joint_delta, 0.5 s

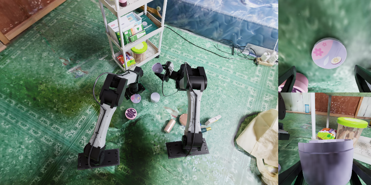R joints -11 154 76 65 -66 -16, 529 -172 164, 56 82 -9, 83 -56 9, 66. L joints -28 150 105 -46 0 -54, 408 13 61, -1 1 -100, 44 -90 -1, 97. Camera -114 14 1070, 47 -3 -88, -11 -99 -2

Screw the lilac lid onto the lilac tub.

R500500500500498500459 L496558540512504496501
